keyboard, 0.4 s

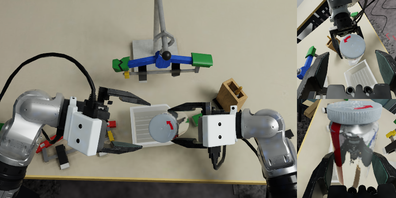R 50 548 229, -92 35 16, -3 -47 88, 53. L -15 474 197, 95 33 -1, -19 51 -84, 71. Camera 670, 0 89 46, 100 0 0

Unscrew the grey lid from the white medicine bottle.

R> a1 q1 l1 x41 L> d4 f2 w1 i1 e1 x1
